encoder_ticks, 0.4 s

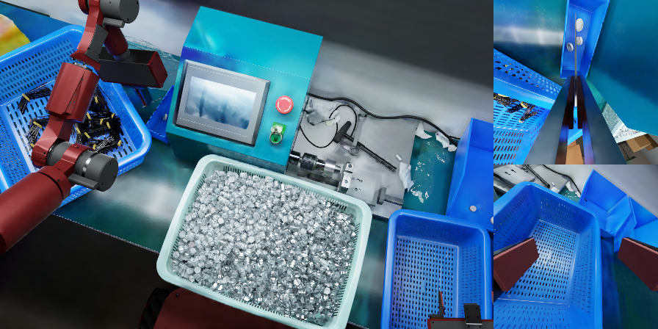R joints 93 -61 -80 -133 26 83 -15, 394 -424 168, 79 -1 -61, 28 -88 37, 92. L joints -146 -93 88 -52 -11 114 -9, 616 396 148, -14 -24 -96, 7 -97 23, 3. Camera 173 -26 1096, 35 12 -93, 33 -94 0
3102,1350,1137,535,2341,2995,1877,92,392,986,3046,1458,1919,3350,1949,3

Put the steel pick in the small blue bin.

3102,1350,1137,535,2341,2995,1877,92,395,984,3073,1530,1924,3275,1965,0
